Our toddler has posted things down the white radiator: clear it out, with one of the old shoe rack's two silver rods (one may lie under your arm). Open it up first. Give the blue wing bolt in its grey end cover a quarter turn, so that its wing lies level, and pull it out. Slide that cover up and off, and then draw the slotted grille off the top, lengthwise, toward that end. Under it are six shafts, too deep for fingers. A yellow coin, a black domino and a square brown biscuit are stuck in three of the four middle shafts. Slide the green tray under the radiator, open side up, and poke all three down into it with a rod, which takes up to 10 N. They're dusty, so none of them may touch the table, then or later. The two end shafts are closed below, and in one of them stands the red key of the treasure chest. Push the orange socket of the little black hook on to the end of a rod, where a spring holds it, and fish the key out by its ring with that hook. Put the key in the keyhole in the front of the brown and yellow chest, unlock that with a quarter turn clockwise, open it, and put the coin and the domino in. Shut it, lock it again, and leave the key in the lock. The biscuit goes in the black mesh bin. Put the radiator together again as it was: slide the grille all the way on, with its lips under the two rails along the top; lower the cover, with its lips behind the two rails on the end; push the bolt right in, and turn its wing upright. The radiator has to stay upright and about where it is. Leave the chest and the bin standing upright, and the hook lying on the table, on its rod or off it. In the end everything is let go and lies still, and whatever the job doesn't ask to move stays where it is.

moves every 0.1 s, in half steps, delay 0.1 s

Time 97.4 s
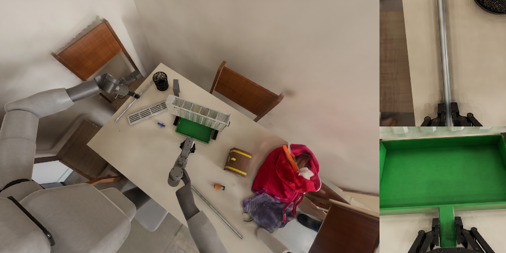C574 R501715289528561574594500465020e520649173 L416717363519595526580500440008e344629301

R507502519 L497504497
R508502517 L497506497
R507502512 L497506497
R505502510 L497504497
R505502512 L497504497
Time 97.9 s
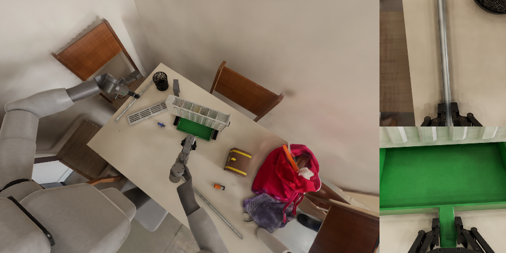C574 R502715293528561574594500465020e520649176 L416717363519595526580500440008e344629301

R505502512 L497506497
R505502512 L497506497
R505502510 L497504497
R505502510 L497504497
R505502510 L497506497
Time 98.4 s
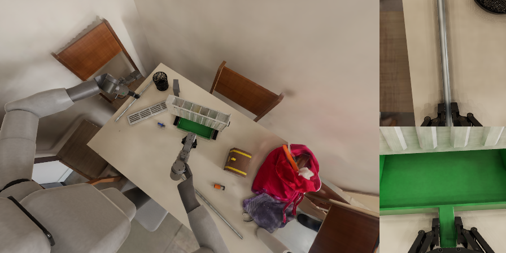C574 R503715296528561574594500465020e519650178 L416717363519595526580500440008e344629301

R504502509 L497506497
R504504507 L497504497
R504504507 L497504497
R504504507 L497506497
R504504507 L497506497
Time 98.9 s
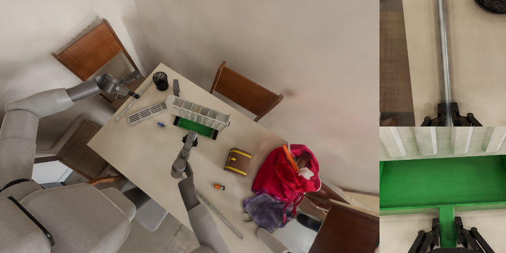C574 R504715298528561574594500465020e519650179 L416717363519595526580500440008e344629301

R504506507 L497504497
R504506507 L497504497
R504506507 L497506497
R503506503 L497506497
R500506500 L497506497
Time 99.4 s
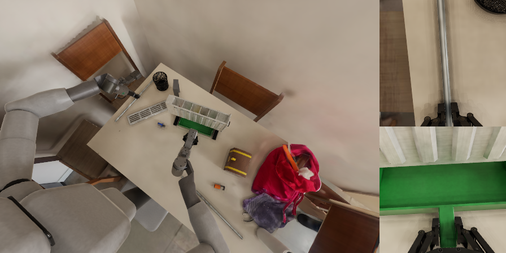C574 R505715300528560574594500465020e519650181 L416717363519595526580500440008e344629301

R501506498 L497504497
R501506498 L497504497
R501506498 L497506497
R501506498 L497506497
R501506498 L497504497
R501506496 L497504497
R501506496 L497506497
R501506496 L497506497
R501506496 L497504497
R501506496 L497504497
R499504496 L497506497
R499504496 L497506497
R501506496 L497476497
R501506496 L497448495
R499504496 L506418502503502497492
R499504496 L515404506504502493492
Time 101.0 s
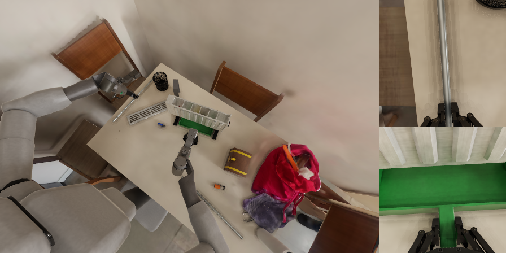C574 R505715300528561574594500465020e519650181 L415712361518595524580500440009e342627301

R501506496 L525392501507504490492
R501506496 L534382497510506486492
R499504496 L537378494510508486492
R499504496 L535380494508506486492
R501506496 L535378494509506484492
